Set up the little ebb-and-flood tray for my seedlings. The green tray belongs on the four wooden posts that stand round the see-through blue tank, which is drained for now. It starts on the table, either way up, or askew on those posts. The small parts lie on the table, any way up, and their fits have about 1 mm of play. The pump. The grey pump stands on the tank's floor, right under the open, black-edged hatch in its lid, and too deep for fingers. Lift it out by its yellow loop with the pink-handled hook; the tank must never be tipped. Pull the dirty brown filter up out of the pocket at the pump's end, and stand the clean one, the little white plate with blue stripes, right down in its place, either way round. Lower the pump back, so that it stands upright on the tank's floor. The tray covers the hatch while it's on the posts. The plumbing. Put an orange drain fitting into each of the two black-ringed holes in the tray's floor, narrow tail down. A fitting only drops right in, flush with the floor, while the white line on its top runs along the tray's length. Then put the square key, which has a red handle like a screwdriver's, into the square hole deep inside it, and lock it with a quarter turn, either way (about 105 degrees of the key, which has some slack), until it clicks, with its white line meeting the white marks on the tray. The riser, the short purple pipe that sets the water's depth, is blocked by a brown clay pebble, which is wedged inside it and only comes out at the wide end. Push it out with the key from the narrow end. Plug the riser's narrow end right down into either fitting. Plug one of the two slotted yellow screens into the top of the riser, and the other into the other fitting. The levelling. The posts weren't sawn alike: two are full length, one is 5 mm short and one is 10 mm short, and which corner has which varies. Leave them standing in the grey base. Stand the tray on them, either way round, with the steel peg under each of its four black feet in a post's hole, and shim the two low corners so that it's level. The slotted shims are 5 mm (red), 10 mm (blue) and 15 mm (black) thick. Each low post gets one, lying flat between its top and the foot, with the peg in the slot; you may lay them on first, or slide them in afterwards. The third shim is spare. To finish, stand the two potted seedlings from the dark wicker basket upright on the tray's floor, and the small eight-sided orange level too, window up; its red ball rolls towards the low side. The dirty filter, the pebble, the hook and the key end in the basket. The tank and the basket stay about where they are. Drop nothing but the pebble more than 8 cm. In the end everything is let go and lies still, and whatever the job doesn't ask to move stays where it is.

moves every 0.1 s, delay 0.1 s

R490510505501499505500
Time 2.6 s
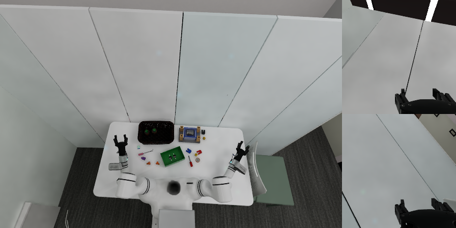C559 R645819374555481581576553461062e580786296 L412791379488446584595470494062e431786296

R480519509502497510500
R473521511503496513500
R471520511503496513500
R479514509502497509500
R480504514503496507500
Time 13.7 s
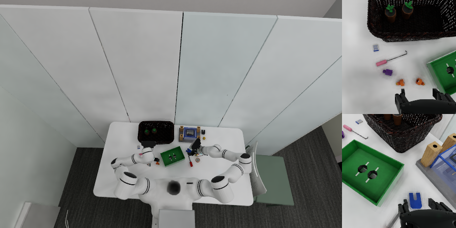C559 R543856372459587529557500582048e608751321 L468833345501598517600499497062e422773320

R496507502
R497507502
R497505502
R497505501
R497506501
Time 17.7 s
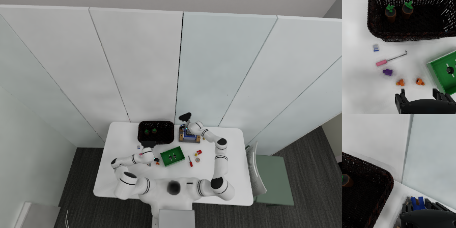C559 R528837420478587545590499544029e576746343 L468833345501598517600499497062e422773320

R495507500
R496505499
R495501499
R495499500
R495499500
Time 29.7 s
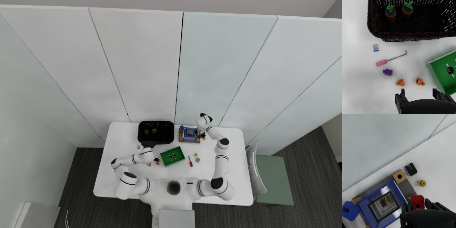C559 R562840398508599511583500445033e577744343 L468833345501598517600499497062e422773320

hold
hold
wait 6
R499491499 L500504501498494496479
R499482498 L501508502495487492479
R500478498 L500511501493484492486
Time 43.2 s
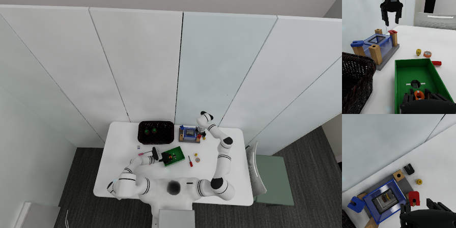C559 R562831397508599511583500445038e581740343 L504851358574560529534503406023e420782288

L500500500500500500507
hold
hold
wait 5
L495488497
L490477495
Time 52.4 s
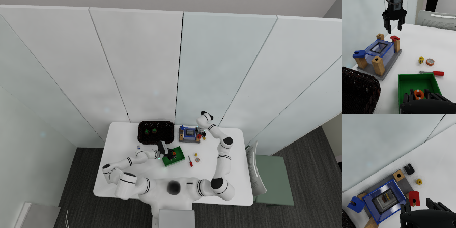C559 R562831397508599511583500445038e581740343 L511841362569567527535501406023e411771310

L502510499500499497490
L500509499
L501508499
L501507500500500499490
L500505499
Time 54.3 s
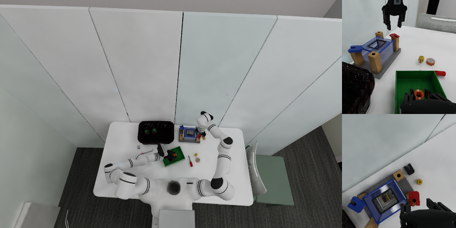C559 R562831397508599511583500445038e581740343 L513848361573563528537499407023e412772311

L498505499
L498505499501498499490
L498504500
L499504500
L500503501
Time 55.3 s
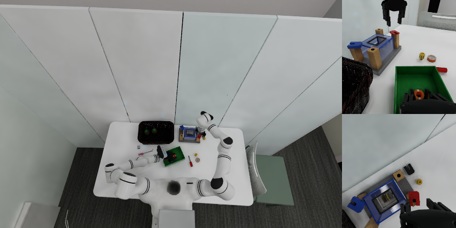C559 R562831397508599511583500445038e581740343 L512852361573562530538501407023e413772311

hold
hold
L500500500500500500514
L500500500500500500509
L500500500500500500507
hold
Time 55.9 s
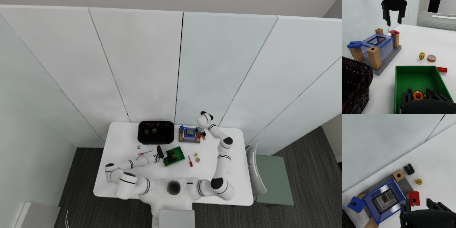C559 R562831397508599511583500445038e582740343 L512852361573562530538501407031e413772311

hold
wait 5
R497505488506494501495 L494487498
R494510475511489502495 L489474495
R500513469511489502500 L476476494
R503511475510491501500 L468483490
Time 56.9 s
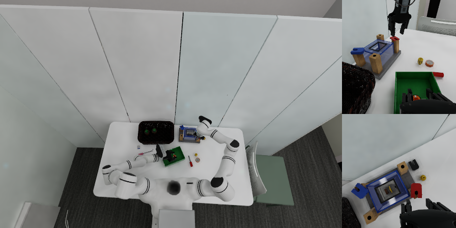C559 R558833391504597522588507454035e592742338 L511844359574561530538500407031e409770308

R500509480508492501500 L469486493
R499508482508492501500 L468489494
R499508482509492500500 L464490493
R498509480509493500500 L461490495e481480478
R499506487505495501500 L474494496e489491480
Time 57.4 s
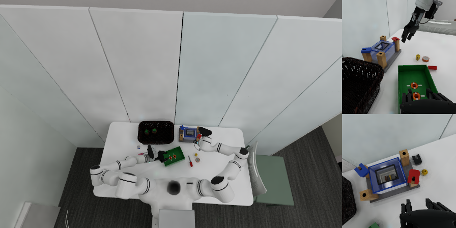C559 R557837381499592538594513469035e604747327 L495837356573561530536502407031e398759305

R497508482507493500500 L489500495
R495510475513490500500 L498500498
R492515464513488500500
R493513467514489499500
R491513467515490499500
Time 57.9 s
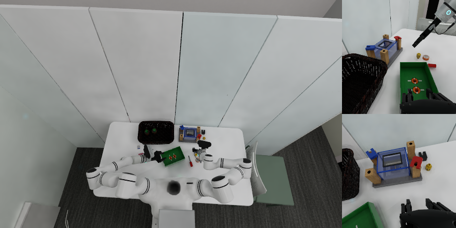C559 R554842369493583555598515489035e609757313 L491836355573562530538500407031e395757301

R491513466515490499500
R491512466514490499500
R492512467514491498500
R492512469514492497500
R493510473512493497500
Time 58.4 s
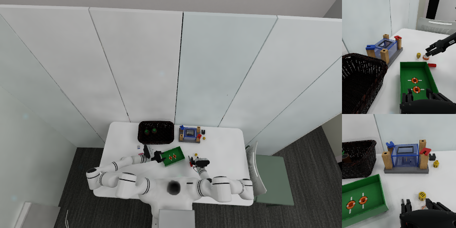C559 R550848353485566573599510511035e610768289 L491836355573562530538500407031e395757301

R493507479509494498500
R496504488505497499500
R496503491504498499500
R497503490505498499500
R497504489505498499500
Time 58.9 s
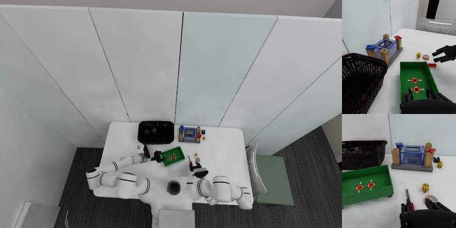C559 R548851345481557580598505519035e606772278 L491836355573562530538500407031e395757301

R497503492505498499500
R497502494504498499500
R497501494
R498501495502499500500
R498502495503499500500
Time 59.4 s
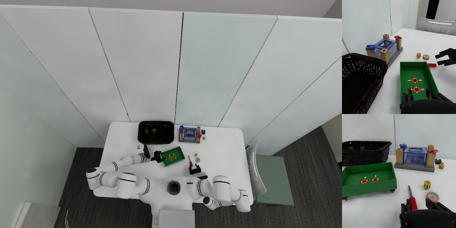C559 R547853341480552583597502523035e603774275 L491836355573562530538500407031e395757300

R499502495503499499500
R497501496
R499500498
hold
hold
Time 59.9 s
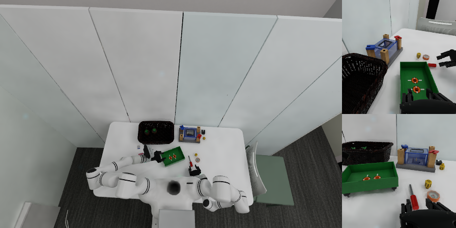C559 R546853340479550584597500524034e602775274 L491836355573562530538500407031e395757300

hold
R497505505
R496509510
R495509511500499500500
R495507509
R496506507
R496505506
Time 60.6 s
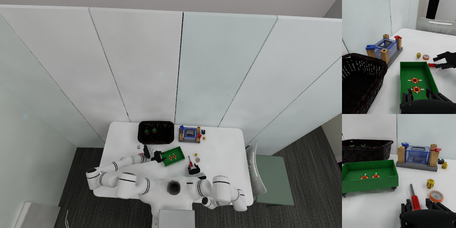C559 R545857344479550584597500524034e600777277 L491836355573562530538500407031e395757300

R496505506
R497503505
R497503505
R497505506
R498503504
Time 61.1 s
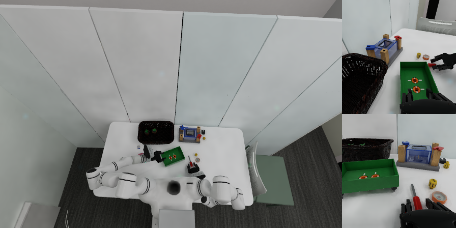C559 R545859346479550584597500524034e598778278 L491836355573562530538500407031e395757300

R498501502500499500466
R499500501500499500465
R499500501500499500478
R500500500500500500484
R500500500500500500484
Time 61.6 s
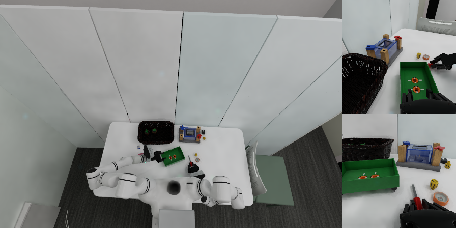C559 R544859347479550584597500525016e599778279 L491836355573562530538500407031e395757300

R500500500500500500484
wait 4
R498486501498500502490
R497471501496501504490
R497471503492503507490
R495480503488504510490
R492483504486504512490
R492483505486504511490
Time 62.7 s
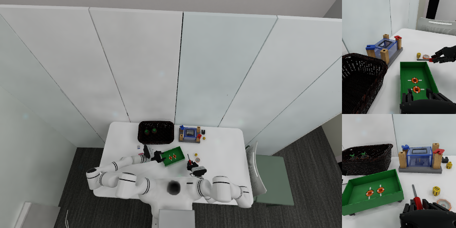C559 R541848348475557578597516519016e606772281 L491836355573562530538500407031e395757300

R491483505486504511490
R490483504486504511490
R491484504486504510490
R490485505486505509490
R490486505486505509490
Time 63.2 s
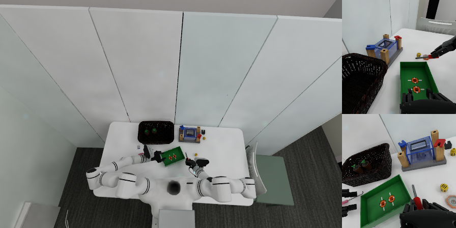C559 R535840350468570564592539504016e612764293 L491836355573562530538500407031e395757300

R490486505486506509490
R490488505485506508490
R489488505485506507490
R490488505485506506490
R489489504485506507490
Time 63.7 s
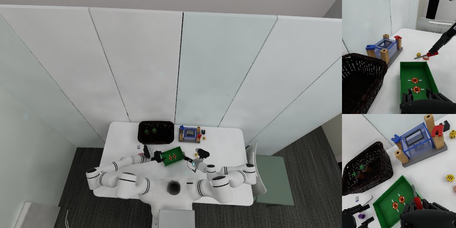C559 R530834352462579548583552480016e613755310 L491836355573562530538500407031e395757300

R489490505485506506490
R491492506485507505490
R489492506485508505490
R489494505485508505490
R489495506485508504490
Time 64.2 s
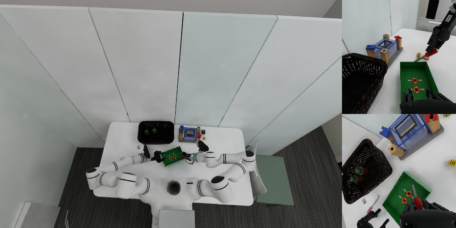C559 R525830353458586530572552454016e610742323 L491836355573562530538500407031e395757300

R489496507485508503490
R488497506485508503490
R488498505484509503490
R488499505484509502490
R487500504483509502490
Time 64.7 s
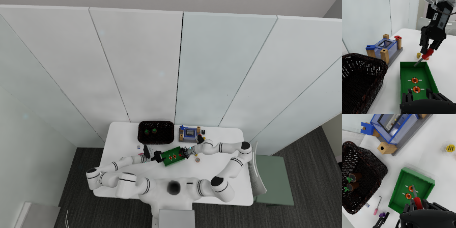C559 R520830356456589512560539431016e603733333 L491836355573562530538500407031e395757300

R487502502483509501490
R487503501483509500490
R486504500483508500490
R486504500483508499490
R488506498485507499490
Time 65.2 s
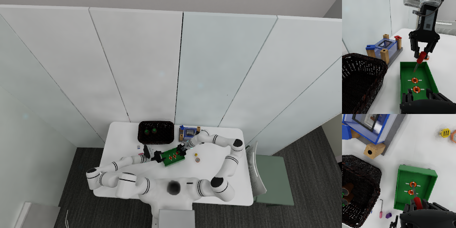C559 R515831359455589493546517413016e594737338 L491836355573562530538500407031e395757300

R489506498488505500490
R492506498490504499490
R493503498493503499490
R494503498497501500490
R497506499
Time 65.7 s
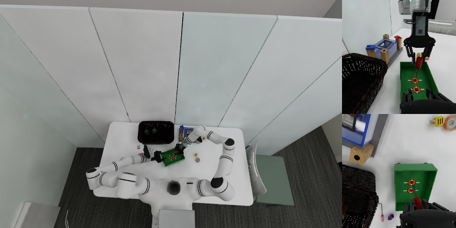C559 R512834360455587482539501408016e586742341 L491836355573562530538500407031e395757300

R499507499
R499507499
R499504499
hold
hold
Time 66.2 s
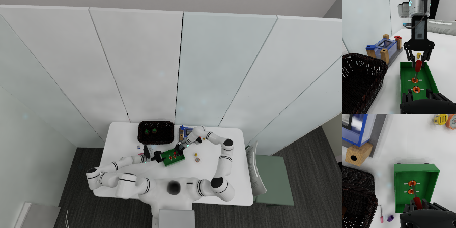C559 R511836360455587481539500408016e584744341 L491836355573562530538500407031e395757300

hold
R501502501499500501490
R501503501
R501504500
R500504499
R500505499
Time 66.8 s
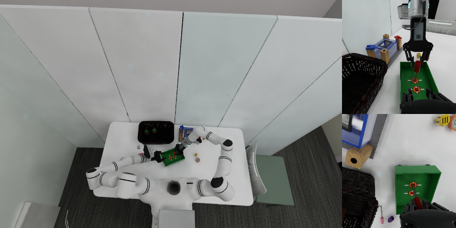C559 R512838360454587481539500408016e584746341 L491836355573562530538500407031e395757300

R500506498
R500504499
R500503500
R499503500
R499503500
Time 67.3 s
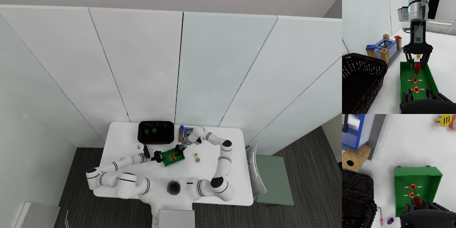C559 R512840360454587480539500408016e583747340 L491836355573562530538500407031e395757300

R500502500
R500502500
hold
hold
hold
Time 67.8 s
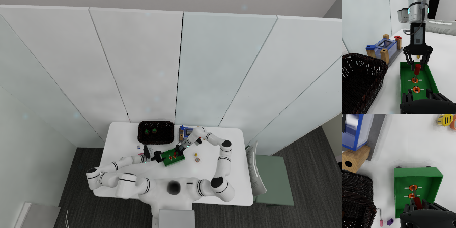C559 R512841360454587480539500408016e583748340 L491836355573562530538500407031e395757300

hold
R500502500
R500504500
R500504500
R500504500
R500502500500507500490
R500501500500514500490
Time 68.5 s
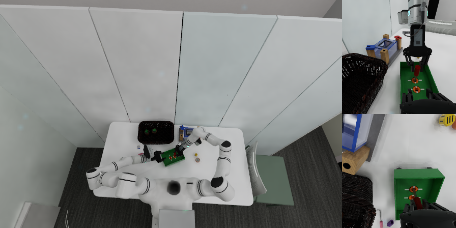C559 R511842360453586481537500407016e583749340 L491836355573562530538500407031e395757300

R503501500500516500490
R504501501500516499490
R504501501501516499490
R504501501501515499490
R504501501501515500490
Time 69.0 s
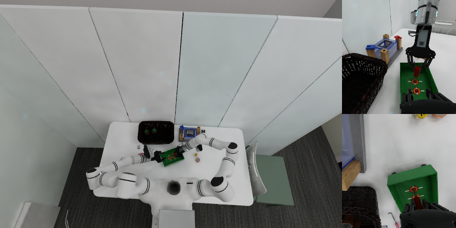C559 R511842359450586495508499400016e592747337 L491836355573562530538500407031e395757300

R503501501501515500490
R503501501501516499490
R503501501501515499490
R503501501501513499490
R503501500501514499490
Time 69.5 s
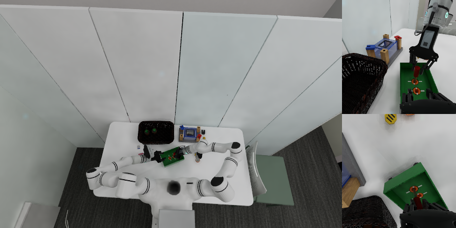C559 R511842359450586510477498403016e596744335 L491836355573562530538500407031e395757300

R503501500502515499490
R502501499501514499490
R501502499500515499490
R501502498500516499490
R501502498501515499490
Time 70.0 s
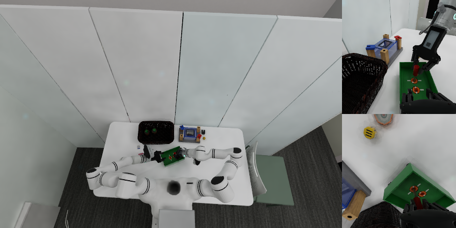C559 R511842360456587524450499414016e597753330 L491836355573562530538500407031e395757300

R500501498500515500490
R500501498500516500490
R500501498500516500490
R499501498500516499490
R499501498500516499490
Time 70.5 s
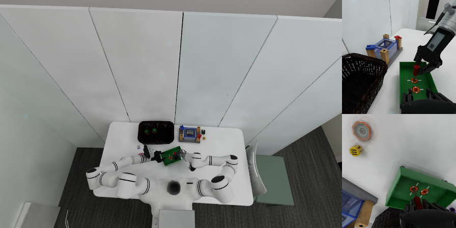C559 R512842360465587536427499432016e593766323 L491836355573562530538500407031e395757300

R499501498500516500490
R500501498499516500490
R500501498499516500490
R499501498500516500490
R499501498500516499490
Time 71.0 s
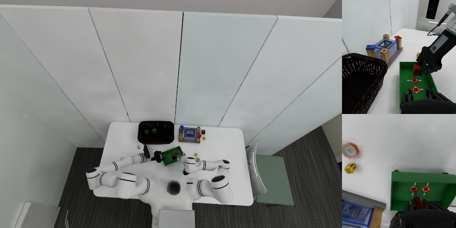C559 R511842360477587545410499457016e583775318 L491836355573562530538500407031e395757300

R499501498500516499490
R499501498499516500490
R499501498499516500490e475502504
R500501498500510499490e485498507
hold
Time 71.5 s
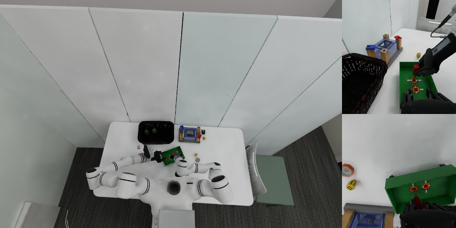C559 R511842360491587549401498484016e572780316 L491836355573562530538500407031e395757300

R500501499500494500490
R501501499499489500490
R503501500499488500490
R503500500500489499490e519486514
R503495500500494499490e510487514
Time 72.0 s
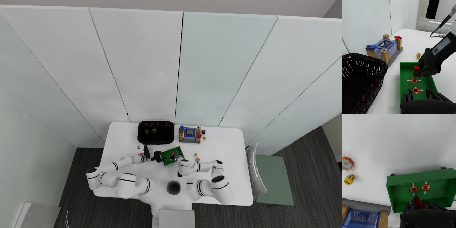C559 R511842359485587547404499471016e575777319 L491836355573562530538500407031e395757300

R503489501
R502482501
R501479501
R501487501
R501496501
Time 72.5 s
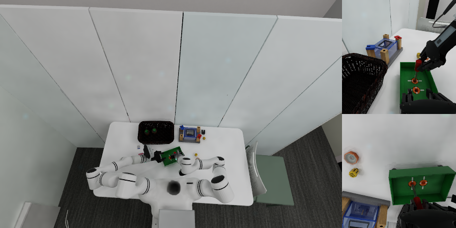C559 R511835359483587546405499468016e576774323 L491836355573562530538500407031e395757300

hold
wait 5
R487498494500498500490 L486500500
R476497489501497500490 L475500499
R472496487501496501490 L474503497
R482497492 L485503496
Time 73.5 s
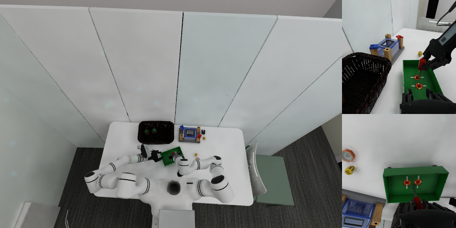C559 R506834357483587547406500465016e572774325 L484835356573562530537502407031e394757295

R493501497e492492510 L487501499
R498504499e497490511 L486501498
R500503502 L486501499
R499502502 L489501498
R499503501 L491500500e502503493
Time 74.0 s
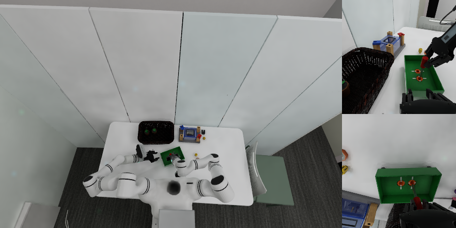C559 R503835355482587547407500464016e569772328 L478836356573562530537501407031e394758291

R499502500e498493507 L492501499
R499502500e498492509 L495502498
L495501499
L497500500
hold
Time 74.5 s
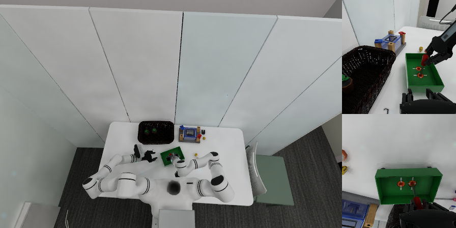C559 R503836355482587547407500464016e569770330 L474836356573562530538501407031e394758288

hold
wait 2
R500503500499498500490
R500505500499496499490
R501506501500497499490
R501506500
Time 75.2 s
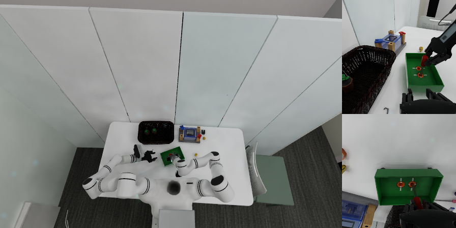C559 R502837355481587545408500461017e570769330 L474836356573562530538501407031e394758288

R500505500e500495504
R501505500e499494505
R500503501
R500503501
R499502501
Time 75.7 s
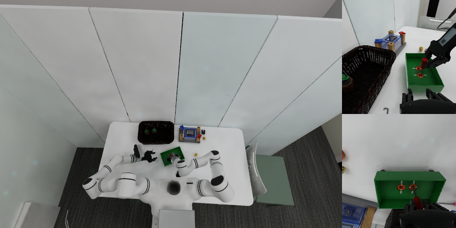C559 R503840355480587545408500460017e570768331 L474836356573562530538501407031e394758288

R499502500
R500502500
R500503499e499495505
R500502499e498495505
hold
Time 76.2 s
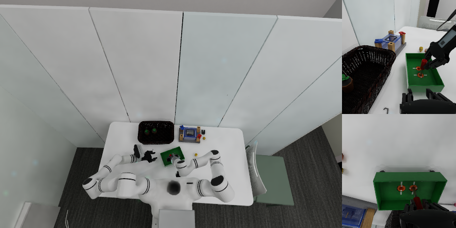C559 R503841355480587545408500460017e570767332 L474836356573562530538501407031e394758288

hold
hold
R500502500
R500503500
R500504500
R499504500
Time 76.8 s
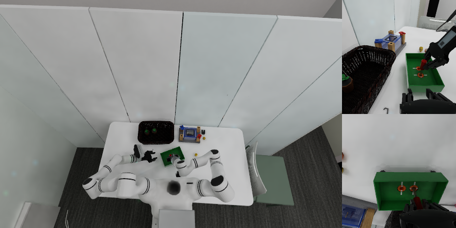C559 R503842356480587545408500460017e570766332 L474836356573562530538501407031e394758288

R499503500500494500490
R500501499500487500490
R502501499499484500490e521481511
R503502499499484500490e520480511
R503501500499485500490
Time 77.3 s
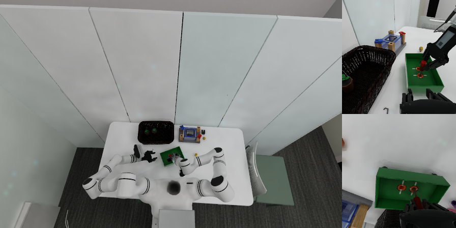C559 R502842356472587541417500444017e576762335 L474836356573562530538501407031e394758288

R502501500499485500490
R502501499500485500490
R503501500500485500490
R502502500499485500490
R502502500499485500490
